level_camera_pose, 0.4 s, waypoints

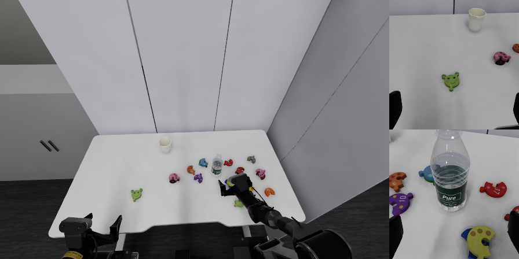R 181 760 388, -31 46 83, 94 1 35, 100. L -304 633 175, 7 49 87, 100 -3 -7, 100. Camera 880, 1 72 69, 100 -1 0
R545690347469546583594501535100 L424658294507549587600497493100

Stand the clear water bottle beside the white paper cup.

R543690351467543584593501536100
